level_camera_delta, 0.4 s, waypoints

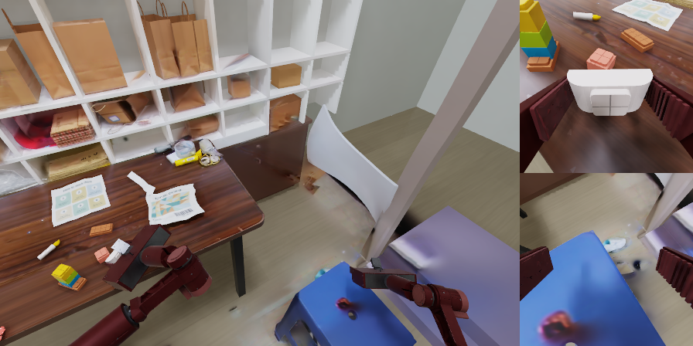R 388 846 430, -3 79 61, 100 4 -1, 92. L -394 646 373, -77 55 33, 35 -8 93, 63. Base. Camera 692, 1 66 75, 100 -1 0

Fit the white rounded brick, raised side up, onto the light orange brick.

L500470501494477457494 B500500500
